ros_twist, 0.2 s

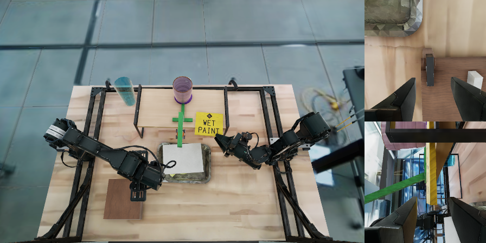R 36 -149 149, 59 81 0, 0 0 -100, 31. L -135 164 135, 2 -1 -100, -100 -1 -2, 35. Camera -300 -7 1038, 42 1 -91, 0 -100 -1

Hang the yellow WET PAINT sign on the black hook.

right_twist: {linear: {x: 0.024, y: 0.037, z: 0.000}, angular: {x: 0.00, y: 0.00, z: 0.00}}
right_gripper: {position: 0.032}
left_twist: {linear: {x: 0.000, y: 0.000, z: 0.000}, angular: {x: 0.00, y: 0.00, z: 0.00}}
left_gripper: {position: 0.036}
